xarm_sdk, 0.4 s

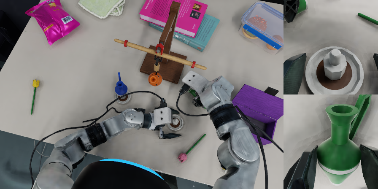R 380 -139 23, 18 10 -98, 85 -51 11, 42. L 277 -84 9, 24 -89 -38, -97 -26 0, 71. Camera 88 -9 693, 36 9 -93, 25 -97 0
right.set_servo_cartesian([380.5, -138.7, 22.8, 173.7, -10.2, 60.0])
right.set_gripper_position(426)
left.set_servo_cartesian([277.3, -83.9, 8.9, 179.7, -67.4, -74.6])
left.set_gripper_position(726)

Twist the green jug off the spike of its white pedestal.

right.set_servo_cartesian([383.1, -142.4, 20.3, 172.5, -9.2, 60.1])
right.set_gripper_position(568)
left.set_servo_cartesian([277.2, -83.9, 8.9, 179.6, -67.4, -74.6])
left.set_gripper_position(735)
